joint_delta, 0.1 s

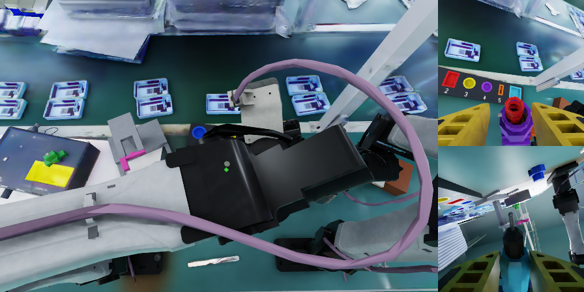R joints -28 95 41 -87 -60 54, 168 -158 126, 7 94 -32, -94 17 30, 26. L joints -75 84 75 -42 -42 -69, 204 -93 252, 77 -26 -58, -2 -92 39, 39. Camera 22 2 590, 41 -1 -91, -2 -100 0

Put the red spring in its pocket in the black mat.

R500500500500500500479 L512513495526514513499
